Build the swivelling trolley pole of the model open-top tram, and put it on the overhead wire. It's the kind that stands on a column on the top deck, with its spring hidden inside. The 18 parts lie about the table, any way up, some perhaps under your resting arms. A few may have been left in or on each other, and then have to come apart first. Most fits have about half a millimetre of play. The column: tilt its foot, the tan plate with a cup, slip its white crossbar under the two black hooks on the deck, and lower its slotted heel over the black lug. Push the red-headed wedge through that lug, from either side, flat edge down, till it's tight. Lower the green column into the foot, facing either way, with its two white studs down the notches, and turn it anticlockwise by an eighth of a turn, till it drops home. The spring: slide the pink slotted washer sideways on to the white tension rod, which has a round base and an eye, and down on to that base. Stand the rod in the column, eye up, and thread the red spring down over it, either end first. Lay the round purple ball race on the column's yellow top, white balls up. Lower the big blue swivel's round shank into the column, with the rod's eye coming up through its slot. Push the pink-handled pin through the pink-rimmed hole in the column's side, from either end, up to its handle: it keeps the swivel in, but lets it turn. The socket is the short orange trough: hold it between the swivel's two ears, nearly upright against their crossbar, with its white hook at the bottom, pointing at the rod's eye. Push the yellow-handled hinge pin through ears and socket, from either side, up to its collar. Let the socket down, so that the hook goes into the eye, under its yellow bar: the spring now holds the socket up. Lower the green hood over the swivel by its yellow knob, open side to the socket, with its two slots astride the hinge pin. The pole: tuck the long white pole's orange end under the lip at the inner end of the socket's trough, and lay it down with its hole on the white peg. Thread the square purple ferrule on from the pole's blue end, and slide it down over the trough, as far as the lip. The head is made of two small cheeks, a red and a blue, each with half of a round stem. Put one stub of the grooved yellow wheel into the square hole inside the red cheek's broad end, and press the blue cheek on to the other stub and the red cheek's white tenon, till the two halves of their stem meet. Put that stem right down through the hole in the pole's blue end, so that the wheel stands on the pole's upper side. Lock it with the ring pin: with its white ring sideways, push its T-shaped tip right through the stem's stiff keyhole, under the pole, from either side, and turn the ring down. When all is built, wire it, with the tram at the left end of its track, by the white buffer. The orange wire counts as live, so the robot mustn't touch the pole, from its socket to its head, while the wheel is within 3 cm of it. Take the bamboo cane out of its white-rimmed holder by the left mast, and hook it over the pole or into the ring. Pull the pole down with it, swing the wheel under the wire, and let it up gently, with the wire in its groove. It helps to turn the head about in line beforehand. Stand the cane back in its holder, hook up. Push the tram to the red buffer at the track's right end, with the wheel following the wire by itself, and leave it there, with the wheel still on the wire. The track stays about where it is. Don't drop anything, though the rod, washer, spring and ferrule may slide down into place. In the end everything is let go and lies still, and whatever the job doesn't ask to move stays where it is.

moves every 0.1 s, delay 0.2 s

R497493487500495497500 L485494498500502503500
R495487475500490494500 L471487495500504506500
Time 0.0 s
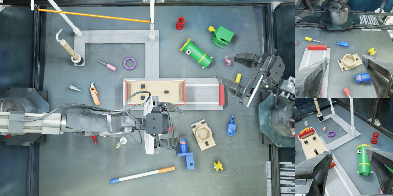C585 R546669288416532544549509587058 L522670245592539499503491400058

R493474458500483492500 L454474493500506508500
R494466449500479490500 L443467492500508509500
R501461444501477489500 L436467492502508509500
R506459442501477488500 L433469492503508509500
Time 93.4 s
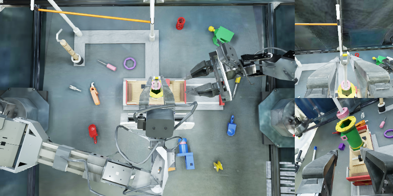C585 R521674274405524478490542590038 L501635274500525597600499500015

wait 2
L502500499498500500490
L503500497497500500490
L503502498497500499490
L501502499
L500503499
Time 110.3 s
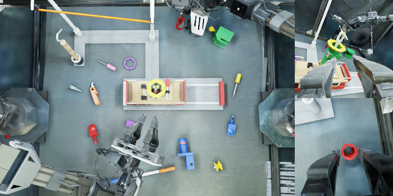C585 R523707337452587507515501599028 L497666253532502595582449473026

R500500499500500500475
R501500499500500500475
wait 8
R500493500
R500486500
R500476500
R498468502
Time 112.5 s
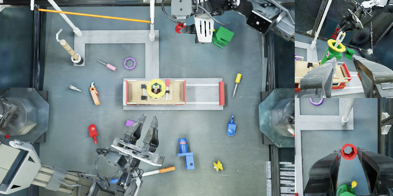C585 R519678320451587505493490599026 L497666253532502595582449473026

R476454445499481502490
R474455444498482503490
R473458442497484503490
R472459441496486503490
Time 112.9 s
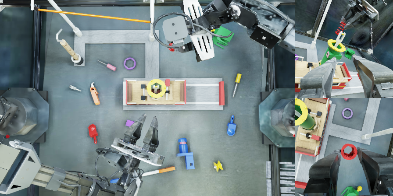C585 R512664301451587492469492595026 L497666253532502595582449473026

R474463440495487501490
R476466440494488499490
R483482460495493497490
R490496481497497496490
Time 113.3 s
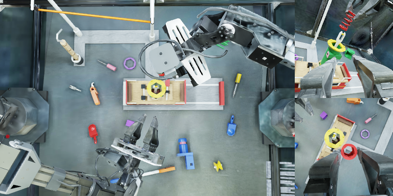C585 R503651280452585479453496588026 L497666253532502595582449473026

R495506498
R496510503
R496508504
R497506503
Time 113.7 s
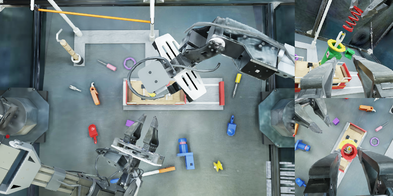C585 R501649271456586474448500585026 L497666253532502595582449473026

R498505503
R498505503
R498505503
R498505503
R499504503
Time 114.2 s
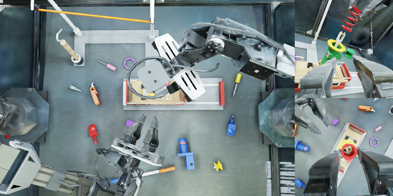C585 R500650272456586474448500586026 L497666253532502595582449473026

R499502502
hold
hold
hold
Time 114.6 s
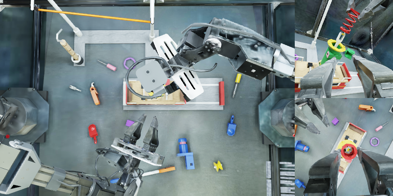C585 R500651272457586473449500586026 L497666253532502595582449473026

hold
R500499501501501499490
R499499502501502497490
R499498500501502498490
R499497500
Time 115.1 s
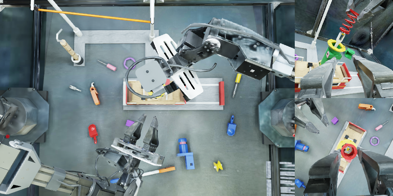C585 R500651272457587474449501586026 L497666253532502595582449473026

R499497498
R498496497
R499496497
R499497497
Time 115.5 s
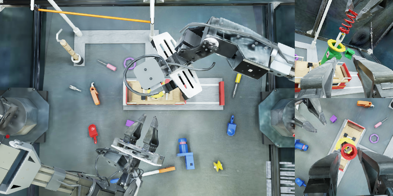C585 R500651273458588476451501587026 L497666253532502595582449473026

R499498498
R499499499
R500499499
hold
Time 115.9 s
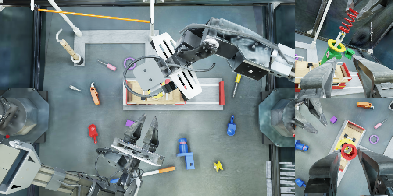C585 R500651273458587476451501587026 L497666253532502595582449473026

hold
R500501499499499499490
R500502498499498498490
R500504499
R499506499
R500506499
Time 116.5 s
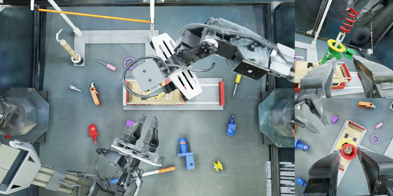C585 R500651273459588475450502587026 L497666253532502595582449473026

R499508499
R500510499
R501511499
R501511498
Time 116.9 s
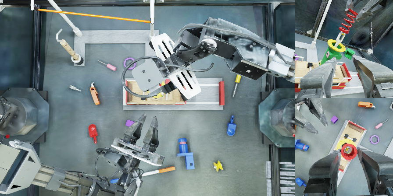C585 R499651273459588475450501587026 L497666253532502595582449473026

R501511499
R502511499
R502511499
R502509499
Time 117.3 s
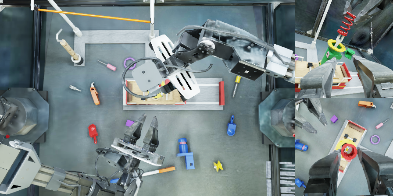C585 R499653273459588475450501587026 L497666253532502595582449473026

R502507499
R502505499
R502505499
R501504499
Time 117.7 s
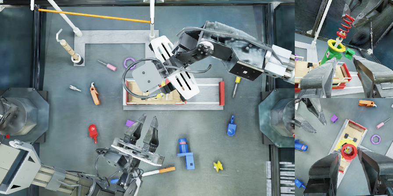C585 R499655273459588475450501587026 L497666253532502595582449473026

R502504499
R501503499
R501502500
hold
hold
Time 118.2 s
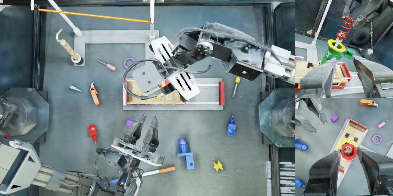C585 R500656272460588474450502586026 L497666253532502595582449473026

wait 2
R501502500
R502504500
R501504500
R500503500
R500503500
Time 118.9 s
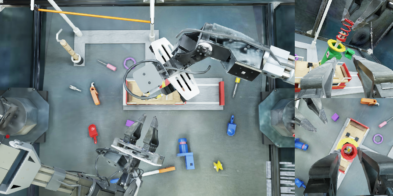C585 R500657272461588474449503586026 L497666253532502595582449473026

R500503500
R500504500
R500503500
R500504501
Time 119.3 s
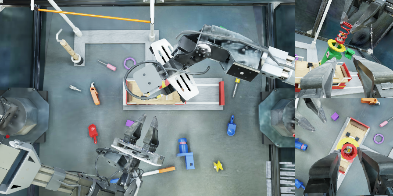C585 R500659272460588474449503586026 L497666253532502595582449473026

R500504501
hold
hold
hold
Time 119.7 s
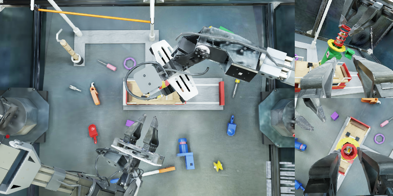C585 R500661272460588474449503586026 L497666253532502595582449473026

hold
R501498501
R500498500
hold
R501498500
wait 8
R500498500500501501490
R499494501501503501490
R499493502502504500490
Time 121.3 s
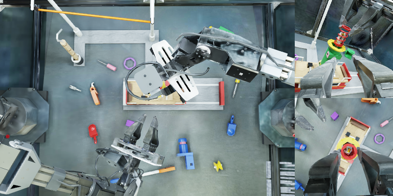C585 R500661272460588474449502586026 L497666253532502595582449473026

R499493501503505500490
R498496499502503501490
R498499499
R498503499
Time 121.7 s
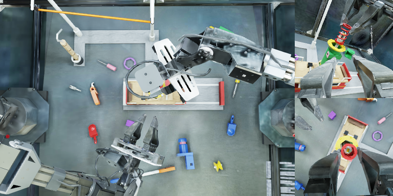C585 R501660273459588478454501589026 L497666253532502595582449473026

R499506499
R499505499
R499503499
R499502498
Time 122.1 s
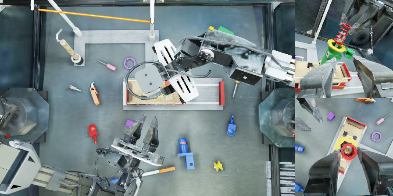C585 R500660273458588479454500589026 L497666253532502595582449473026

R499501498
R499501498
R499501498
hold
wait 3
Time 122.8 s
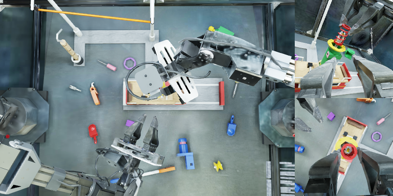C585 R500661273458588479454500589026 L497666253532502595582449473026

hold
R499502500
R500503500498501501490
R500505500
R501507500
R501507502
R501507502
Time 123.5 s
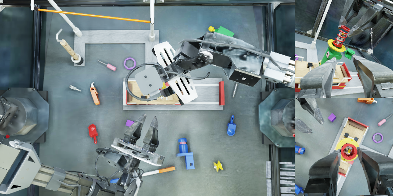C585 R500662272457588478454500589026 L497666253532502595582449473026

R501507503
R502508503
R502509503
R502510503
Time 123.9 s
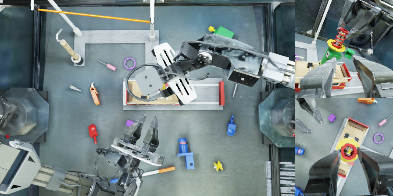C585 R499663272456587477454500589026 L497666253532502595582449473026

R502512503
R500500500500500500490
hold
hold
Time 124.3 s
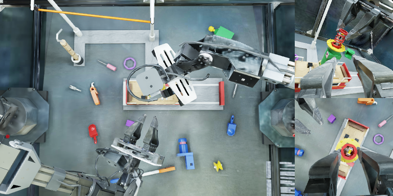C585 R499664271455586477455500589026 L497666253532502595582449473026

R500502501
R500502501
R500503501
R500503500
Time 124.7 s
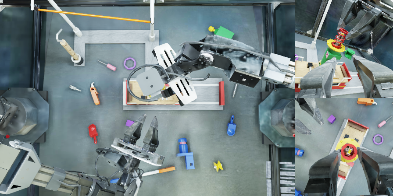C585 R499663271455586477455500589026 L497666253532502595582449473026

R499500501
R499496500
R498490500
R498488501
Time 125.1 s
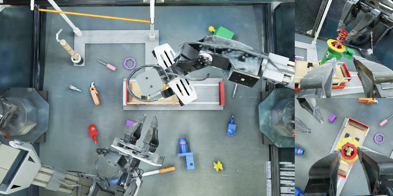C585 R500664271456587477454500589026 L497666253532502595582449473026

R498488500
R498487500
R498487501
R498486500
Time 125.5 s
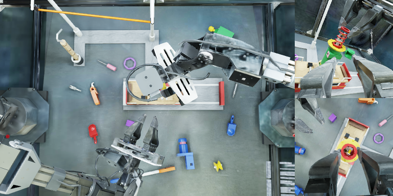C585 R500662271457587477454501589026 L497666253532502595582449473026

R498490500
R498492500
R498494500
R498495500
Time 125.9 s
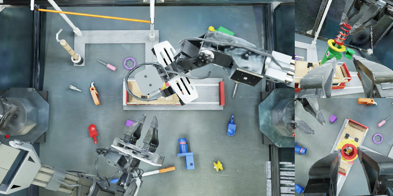C585 R500660271457587477454501589026 L497666253532502595582449473026

R498495500
R498495500
R499496500
R499497500
R499498499
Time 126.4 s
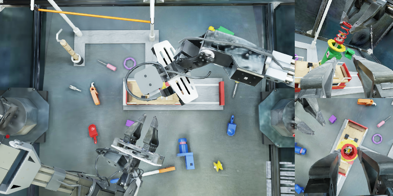C585 R499659272457587477454500589026 L497666253532502595582449473026

R499498499
R501498500
hold
R500497500
R500498500
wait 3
R502501501
R503503503501500498490
R503506503
R502508503
R502510502
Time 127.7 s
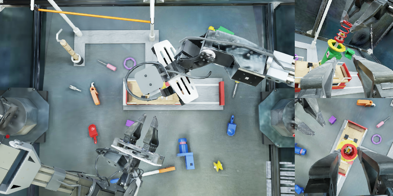C585 R499658272456587478454500589026 L497666253532502595582449473026

R501511502
R502511501
R502509501
R503509501
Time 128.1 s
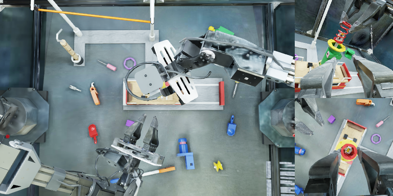C585 R499659272456587478455499589026 L497666253532502595582449473026

R503509501
R503509501
R502507501
R501505501
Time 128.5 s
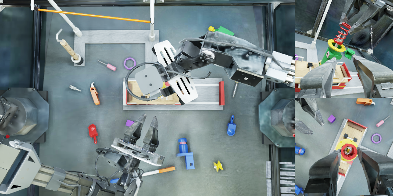C585 R499660272456587478455500589026 L497666253532502595582449473026

R500503501
R500503501
R500502501
R500503501
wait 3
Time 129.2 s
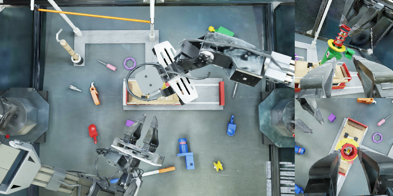C585 R500661272457588478455500589026 L497666253532502595582449473026

hold
R500497501
R501494501501500499490
R501492501
R499489501501500499490
R498493501
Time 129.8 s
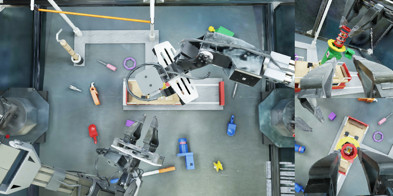C585 R500662272458588478454501589026 L497666253532502595582449473026

R497497501
R497500500
R498502500
R498500500
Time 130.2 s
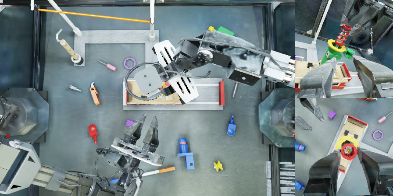C585 R501661273460589479454501589026 L497666253532502595582449473026

hold
hold
hold
hold
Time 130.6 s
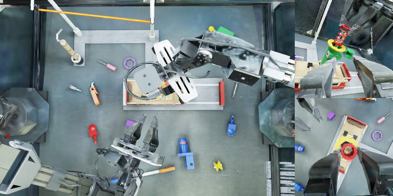C585 R500661273459589479455500589026 L497666253532502595582449473026

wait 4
R500497498
R499495498499499501490
R499493497
R499491498499499502490
R499493500
R498496501
R498498502
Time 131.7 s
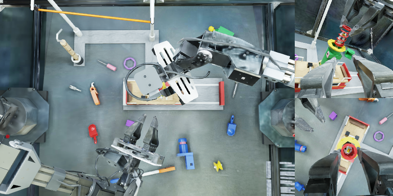C585 R500661272459588477454502589026 L497666253532502595582449473026

R499501502
hold
hold
R501498501
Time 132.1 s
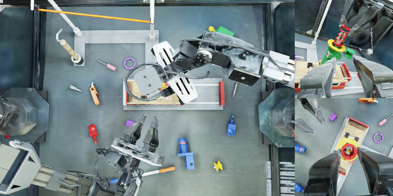C585 R500661272458588477453501588026 L497666253532502595582449473026

R501498501
R501497501
R501497501
R500497500
R500497500
R500498500
R500498500
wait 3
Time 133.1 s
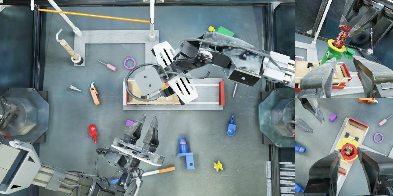C585 R500661272458588477453501588026 L497666253532502595582449473026

hold
R500499501501503500490
R500500502501505500490
R500503502501504500490
R500507500
R500509499
R500509498
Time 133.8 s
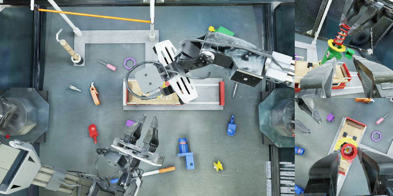C585 R500661273457588480457500590026 L497666253532502595582449473026

R500509498
R500510498
R500510498
R500510498
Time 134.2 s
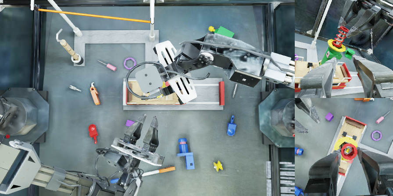C585 R500663273457588480458500591026 L497666253532502595582449473026

R501512497
R500514498
R501515498
R500500500500500500490
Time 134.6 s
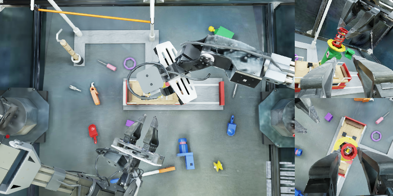C585 R500664273455587481458498591026 L497666253532502595582449473026

R500500500
R500503500
R499504500
R499504500
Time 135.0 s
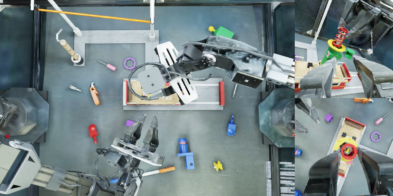C585 R500663273454587481458498591026 L497666253532502595582449473026

R499502501
R499499500
R499495501
R498495501
R498494501
R497493501
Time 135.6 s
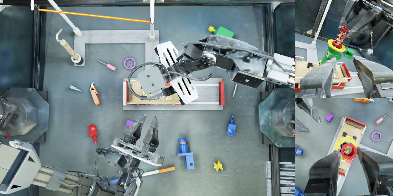C585 R500662273455587480457498590026 L497666253532502595582449473026

R498493501
R498492501
R498495501
R497497501
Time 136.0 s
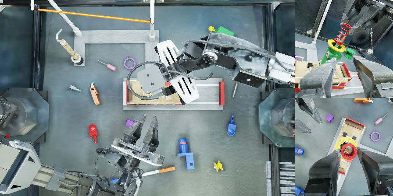C585 R500660273455587480457498590026 L497666253532502595582449473026

R497499501
R497500501
R497500501
R498500501
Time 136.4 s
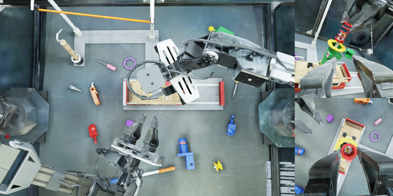C585 R500659273455587480457498590026 L497666253532502595582449473026

R498500501
hold
hold
hold
hold
